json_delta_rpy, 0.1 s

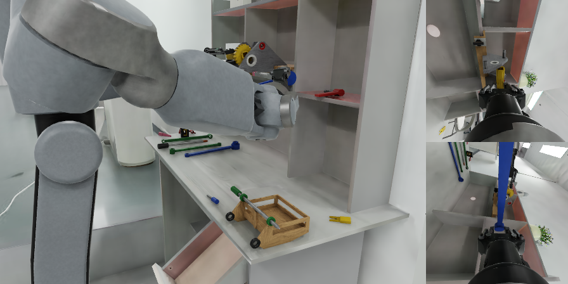R 538 -184 333, 70 70 15, -20 0 98, 36. L 528 56 386, 88 -42 21, -23 1 97, 25. Camera 25 -881 410, 38 88 -28, 92 -40 0

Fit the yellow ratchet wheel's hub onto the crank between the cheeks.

{"right": {"grip": 0.00}, "left": {"position": {"x": -0.1, "y": 0.2, "z": -0.4}, "rotation": {"roll": -0.1, "pitch": 0.1, "yaw": -0.9}, "grip": 0.00}}
